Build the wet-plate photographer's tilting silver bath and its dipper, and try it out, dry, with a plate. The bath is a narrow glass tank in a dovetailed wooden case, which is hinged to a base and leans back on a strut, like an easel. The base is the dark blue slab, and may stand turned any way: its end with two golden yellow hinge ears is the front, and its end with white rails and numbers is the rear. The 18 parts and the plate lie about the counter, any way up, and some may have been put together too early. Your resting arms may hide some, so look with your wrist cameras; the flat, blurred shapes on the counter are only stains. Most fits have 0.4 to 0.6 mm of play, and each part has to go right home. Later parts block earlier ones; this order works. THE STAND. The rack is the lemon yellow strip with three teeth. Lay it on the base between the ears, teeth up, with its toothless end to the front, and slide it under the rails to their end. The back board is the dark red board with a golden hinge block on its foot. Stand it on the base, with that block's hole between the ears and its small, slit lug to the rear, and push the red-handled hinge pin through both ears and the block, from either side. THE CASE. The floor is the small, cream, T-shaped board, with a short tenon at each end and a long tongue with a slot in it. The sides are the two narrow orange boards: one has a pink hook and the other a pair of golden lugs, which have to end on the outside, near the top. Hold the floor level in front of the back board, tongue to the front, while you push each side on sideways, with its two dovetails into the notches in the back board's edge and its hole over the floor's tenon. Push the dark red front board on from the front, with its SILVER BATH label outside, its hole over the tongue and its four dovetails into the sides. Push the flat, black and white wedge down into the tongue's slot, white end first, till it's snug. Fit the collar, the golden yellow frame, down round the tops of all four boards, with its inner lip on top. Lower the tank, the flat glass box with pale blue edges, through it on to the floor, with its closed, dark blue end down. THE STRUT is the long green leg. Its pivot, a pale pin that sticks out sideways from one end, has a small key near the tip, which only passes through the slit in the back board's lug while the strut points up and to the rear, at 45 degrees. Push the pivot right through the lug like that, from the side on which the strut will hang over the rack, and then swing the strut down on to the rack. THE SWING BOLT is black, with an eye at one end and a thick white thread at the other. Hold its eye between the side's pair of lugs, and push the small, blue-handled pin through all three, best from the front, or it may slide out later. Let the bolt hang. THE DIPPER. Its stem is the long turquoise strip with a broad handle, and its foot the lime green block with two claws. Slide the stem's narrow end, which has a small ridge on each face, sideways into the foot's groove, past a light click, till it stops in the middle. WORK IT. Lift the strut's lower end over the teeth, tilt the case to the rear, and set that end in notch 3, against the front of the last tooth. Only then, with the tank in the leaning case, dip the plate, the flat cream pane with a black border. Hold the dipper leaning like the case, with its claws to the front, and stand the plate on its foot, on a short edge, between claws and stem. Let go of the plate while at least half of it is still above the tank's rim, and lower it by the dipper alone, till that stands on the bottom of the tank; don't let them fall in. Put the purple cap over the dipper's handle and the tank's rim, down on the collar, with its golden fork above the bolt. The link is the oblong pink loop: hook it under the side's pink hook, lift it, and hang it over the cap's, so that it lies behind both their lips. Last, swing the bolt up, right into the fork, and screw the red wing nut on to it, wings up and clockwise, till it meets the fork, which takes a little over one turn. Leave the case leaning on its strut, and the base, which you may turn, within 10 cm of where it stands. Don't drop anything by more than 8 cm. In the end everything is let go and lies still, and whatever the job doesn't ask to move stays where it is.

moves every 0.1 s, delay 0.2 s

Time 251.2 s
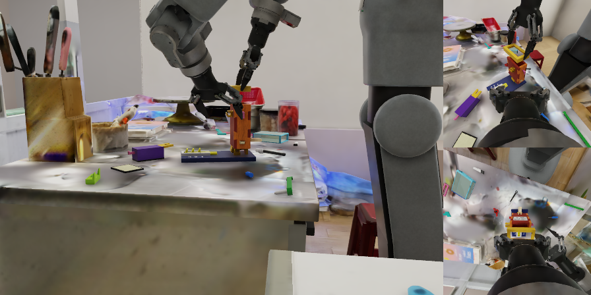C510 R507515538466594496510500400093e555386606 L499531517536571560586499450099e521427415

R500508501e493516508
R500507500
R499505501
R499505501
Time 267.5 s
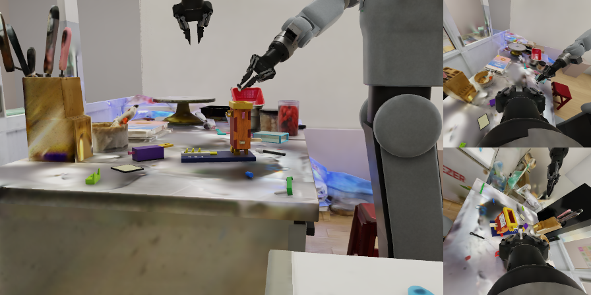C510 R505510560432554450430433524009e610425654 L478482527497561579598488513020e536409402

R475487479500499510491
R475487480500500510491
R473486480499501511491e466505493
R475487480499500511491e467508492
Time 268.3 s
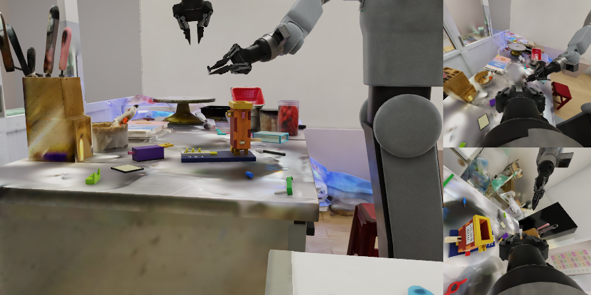C510 R484498546418529451454415527009e585425648 L478482527497561579598488513020e536409402

R488492489500501509491
R481485486499503516491
R487488486499503517491
R494490490499503517491
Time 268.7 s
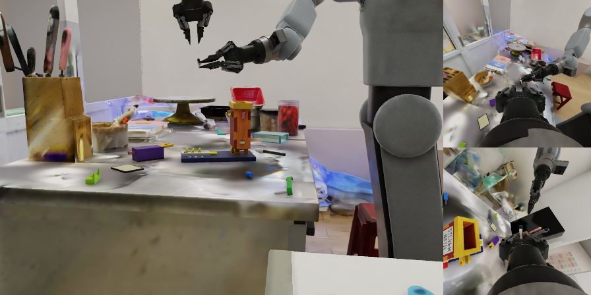C510 R478493542413514453470409529009e575430645 L478482527497561579598488513020e536409402

R498496495500502510491
R500502497
hold
R500498499
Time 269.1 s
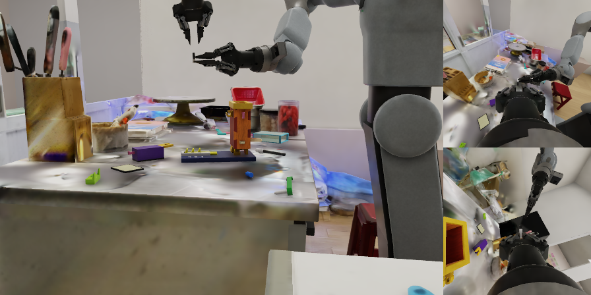C510 R476491539410501456484406529009e568436641 L478482527497561579598488513020e536409402

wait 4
L498504502501500500500
L497508505
L498512509
L499510511
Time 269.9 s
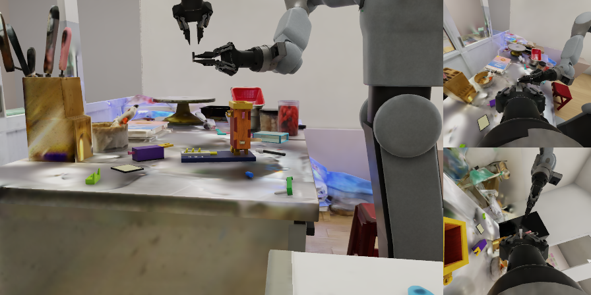C510 R476491539410501456485406529009e568436641 L478484528497561579598488513020e535409403

L500508511
L499504507
L499504506
L498503505
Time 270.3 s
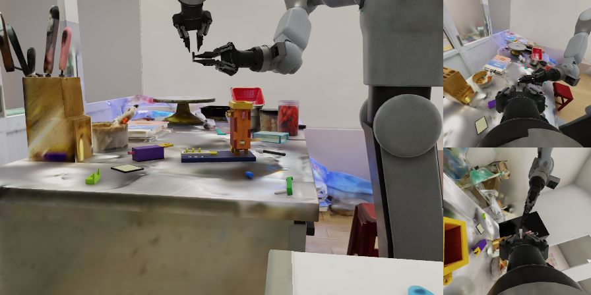C510 R476491539410501456485406529009e568436641 L478487532497561579598487513020e533410405

L500504506
L499503505
L500502503
L499501503
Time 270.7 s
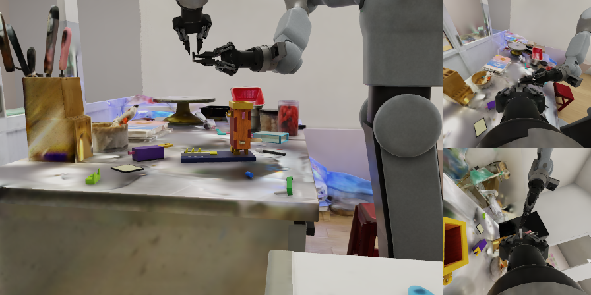C510 R476491539410501456485406529009e568436641 L478489534497561579598487513020e531410407

L499502505
L500502505
L500501502501500499479
L499500501501500500479
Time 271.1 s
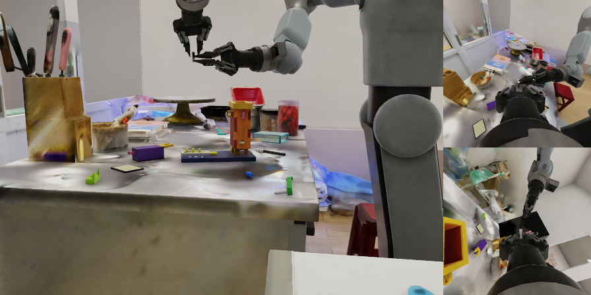C510 R476491539410501456485406529009e568436641 L477490535497561579598488513020e530410408

L499500500500499500488
L500500500500500500495
L500500500500500500495
L500499500500500500495
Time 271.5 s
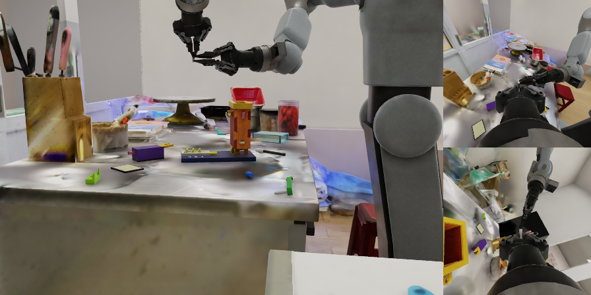C510 R476491539410501456485406529009e568436641 L477490535497560580598487513005e530411408

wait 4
R500500500500500500514
R500500500500500500511
R500500500500500500509
Re493490495
R507500503e497488498
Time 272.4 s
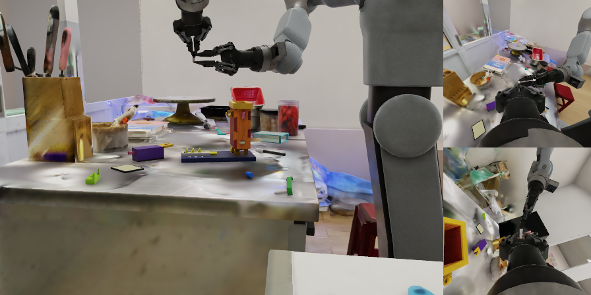C510 R476491539410501456485406530019e568435641 L477490536497560580598487513005e530411408

R514500506
R515500509
R513500508
R510499507
